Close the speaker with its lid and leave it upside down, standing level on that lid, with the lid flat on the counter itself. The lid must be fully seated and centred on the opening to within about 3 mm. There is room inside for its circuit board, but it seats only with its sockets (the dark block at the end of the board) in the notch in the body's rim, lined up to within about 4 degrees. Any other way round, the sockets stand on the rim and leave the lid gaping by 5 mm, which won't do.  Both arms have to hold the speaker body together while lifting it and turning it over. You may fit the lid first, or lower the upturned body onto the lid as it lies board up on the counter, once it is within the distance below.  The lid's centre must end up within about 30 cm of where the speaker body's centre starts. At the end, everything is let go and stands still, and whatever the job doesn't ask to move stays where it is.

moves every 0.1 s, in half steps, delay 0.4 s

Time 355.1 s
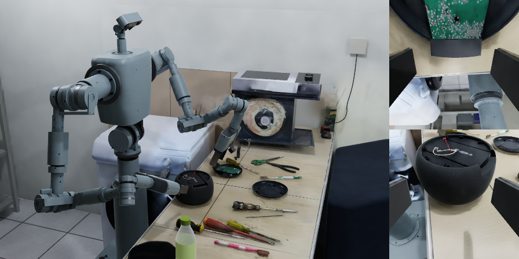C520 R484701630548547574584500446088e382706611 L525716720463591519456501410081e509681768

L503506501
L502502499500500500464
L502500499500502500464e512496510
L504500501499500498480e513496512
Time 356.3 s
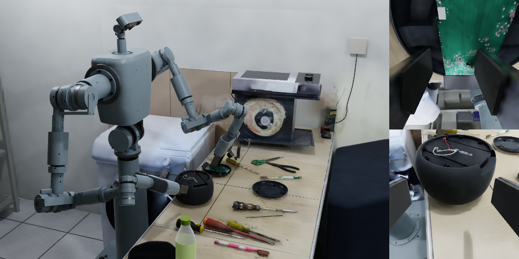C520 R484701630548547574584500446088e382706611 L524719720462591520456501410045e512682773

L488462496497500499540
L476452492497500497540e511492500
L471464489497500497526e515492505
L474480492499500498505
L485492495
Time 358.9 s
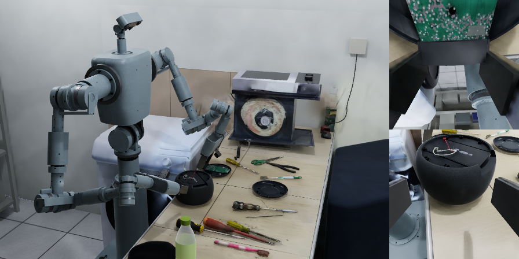C520 R484701630548547574584500446088e382706611 L510720722463591518456500410056e513685781

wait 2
L500484500
L500468500
L502448470499484498490
L503434439499468498490
L505456409498456501490e510464452
L509484388498446501490e510464458
L517494388500444500490
L516494386498444501490
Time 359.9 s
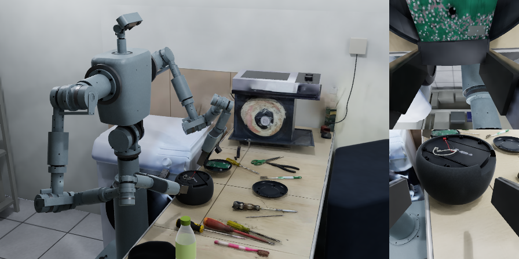C520 R484701630548547574584500446088e382706611 L510711717462591514467501406056e514682776

L521494388500444500490
L524494389501446502490e510462464
L527504392499448503490e516462473
L532516401500450500490
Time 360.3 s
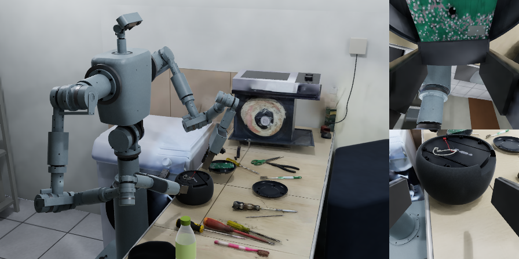C520 R484701630548547574584500446088e382706611 L513709692459591496509500400056e514676767

L522538437502466499490
L509552467500484500490
L502544489500494500490e519500518
L499528498e530492525
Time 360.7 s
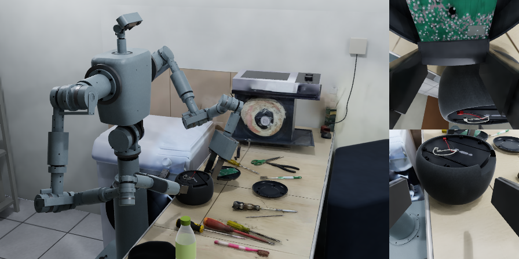C520 R484701630548547574584500446088e382706611 L519711669463591481548501412056e514670760

L506516504
L501510502
L500506500e524486515
Le532480518
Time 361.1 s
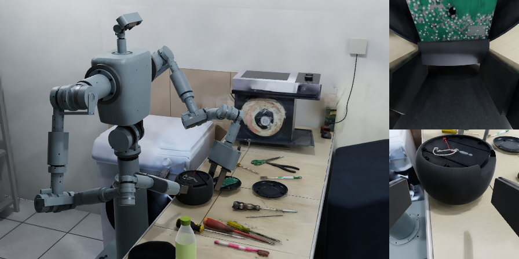C520 R484701630548547574584500446088e382706611 L520719664465591478554500416056e515669760

L506500504
hold
hold
hold
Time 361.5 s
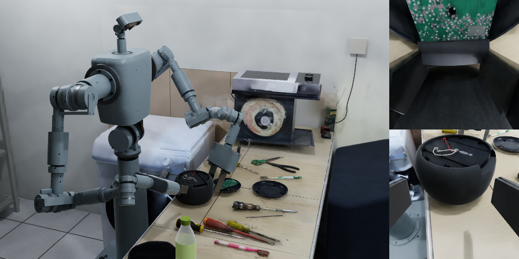C520 R484701630548547574584500446088e382706611 L520720664465591478554500416056e518668762

L500500500500500500514
L500500500500500500511
hold
hold
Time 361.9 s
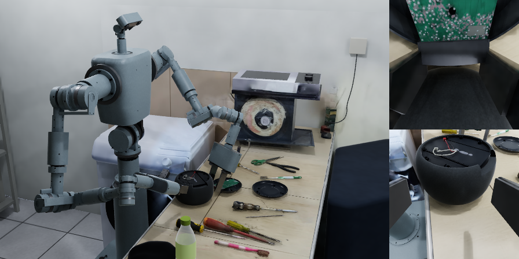C520 R484701630548547574584500446088e382706611 L520720664465591478554500416056e520667763

hold
hold
hold
L500482500
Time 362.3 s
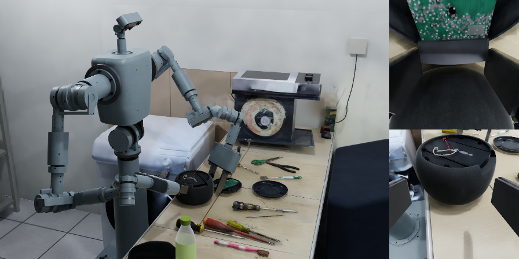C520 R484701630548547574584500446088e382706611 L520720664465591478554500416066e520667763

L500464500
L515444512484522486500
L527430522469542473500e543500561
L524452525455550470500e536524587
L514474521447556470500
L499492522445554471500
L492496518444550469500
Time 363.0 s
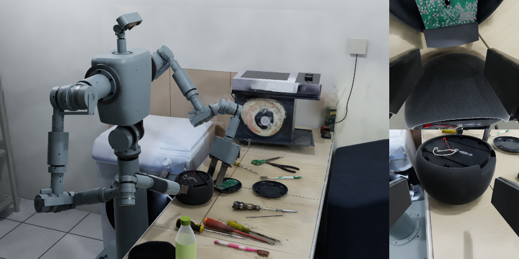C520 R484701630548547574584500446088e382706611 L522709666470591472540485409066e523668769

L482504519445548465522e456580595
L477504519443546461522e442580591
L471504519445540458508
L470504524445536454500
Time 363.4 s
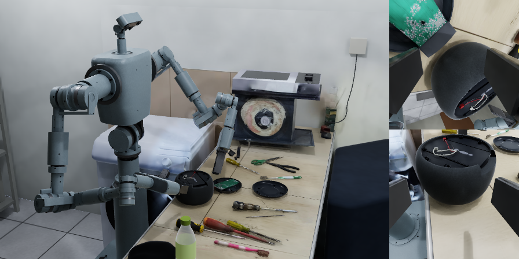C520 R484701630548547574584500446088e382706611 L523704669474580446494443418066e524677789

L464508524449532446500
L462512524451526441500e417552588
L456514520456520437500e400552577
L452518515457514435500
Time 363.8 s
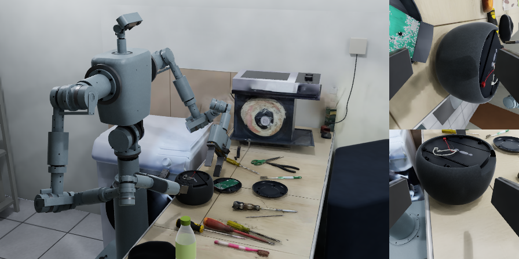C520 R484701630548547574584500446088e382706611 L518703672477559423449425458088e513691809

R505518502507500495500 L443526508463506428500
R508534504515502488500 L441536507469498426500
R510548503526500484500 L439530501478496440500
R513558502532498484500 L449528499487492452500e363528505
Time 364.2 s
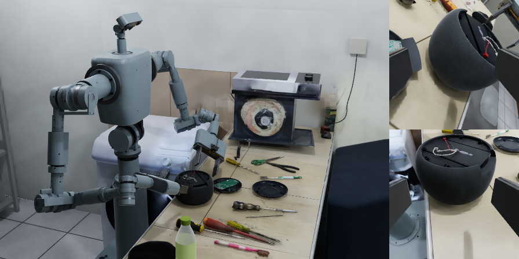C520 R484701630548547574584500446088e381706612 L511704674487536408413452493088e495701826

R520542514519500493500 L472526482493494475500e412520481
R521522529 L491528469
R511506519 L503514478
R502500506 L502502493
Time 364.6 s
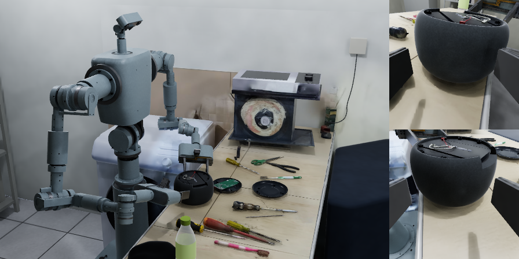C520 R487710630552529581584499446088e380707618 L500710675504522402400498495088e476706833

hold
hold
hold
R507502508 L500502500
